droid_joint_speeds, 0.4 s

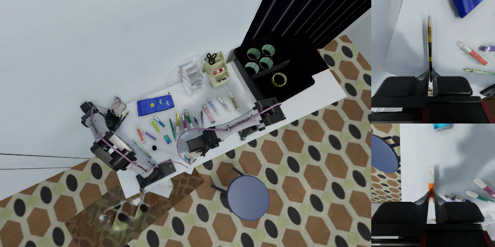R joints 85 102 67 -47 -6 -24, 26 0 32, -9 14 -99, 94 33 -4, 13. L joints 18 110 76 -54 18 75, 333 398 29, 13 -29 -95, -84 -54 5, 7. Camera -23 149 1023, 20 -10 -98, -44 -90 1

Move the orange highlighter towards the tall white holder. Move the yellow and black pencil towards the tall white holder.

[0.00, -0.01, 0.01, -0.02, 0.01, -0.01, 1.00, -0.01, 0.00, 0.02, -0.01, -0.01, 0.00, 1.00]
